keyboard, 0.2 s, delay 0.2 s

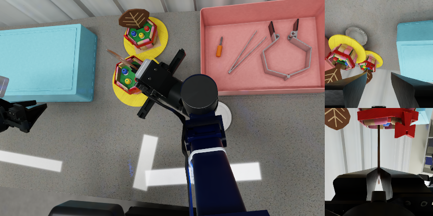R -166 490 161, -83 8 56, -56 0 -83, 4. L -404 473 80, 34 83 44, -94 24 26, 39. Camera 726, -20 97 14, 98 21 0

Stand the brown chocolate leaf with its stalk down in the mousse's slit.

R> f4 s1 x4
